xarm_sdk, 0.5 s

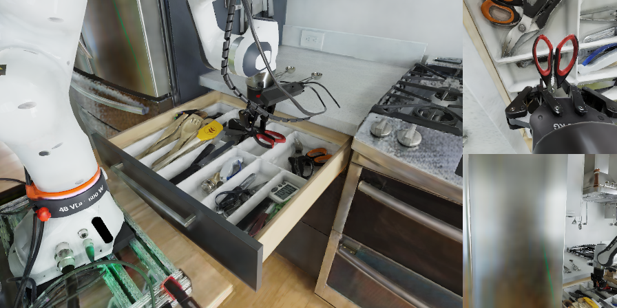R 553 4 -72, 0 3 -100, -99 10 0, 51. Camera -57 -524 409, 55 60 -58, 72 -69 -2
arm.set_servo_cartesian([552.9, 4.2, -71.8, 179.8, 1.9, -96.0])
arm.set_gripper_position(498)

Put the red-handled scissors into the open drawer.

arm.set_servo_cartesian([563.8, 3.9, -93.4, 181.5, 1.1, -95.0])
arm.set_gripper_position(111)
